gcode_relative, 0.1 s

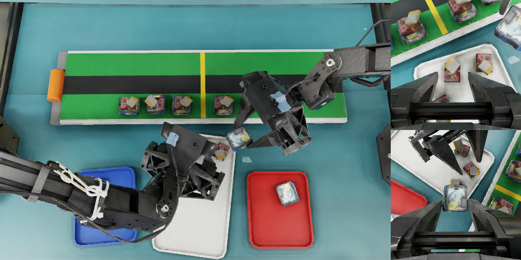R 34 -92 87, -31 56 -76, 88 47 -1, 37. L 16 6 24, 64 -30 -71, -42 -91 1, 46. Camera -133 0 685, 28 0 -96, 0 -100 0

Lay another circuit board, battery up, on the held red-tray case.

T1 G91 G1 X0.7 Y0.8 Z0.7 A-0.1 B0.1 C0.3 S0.0
T2 G91 G1 X0.0 Y0.0 Z0.0 A0.0 B0.0 C0.0 S45.1
